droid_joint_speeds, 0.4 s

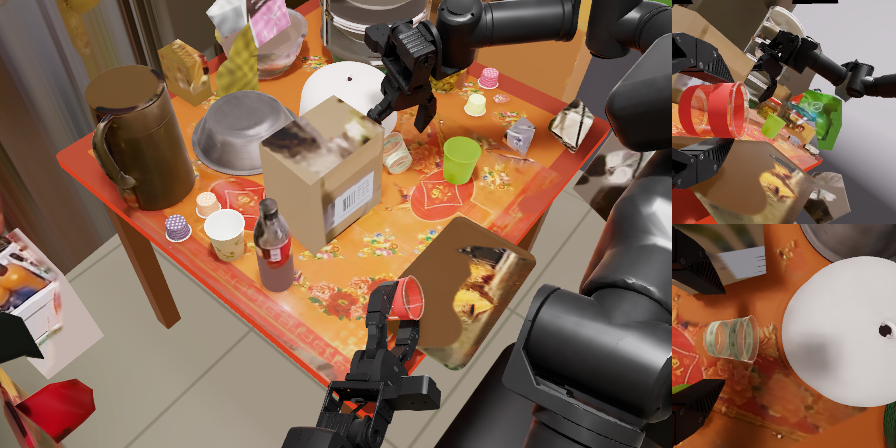R joints -77 -41 83 -82 -156 22 -79, 527 -190 81, 10 -4 -99, -39 -92 0, 100. L joints 18 55 -14 -96 -26 -57 2, 287 119 89, 39 -92 0, -50 -21 -84, 67. Camera 37 586 921, 40 -48 -78, -76 -65 0

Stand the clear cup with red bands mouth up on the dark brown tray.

[-0.08, -0.01, 0.11, -0.01, -0.04, -0.02, 0.04, 0.07, 0.02, 0.06, -0.37, 0.00, 0.72, 0.06, -0.29, 0.39]
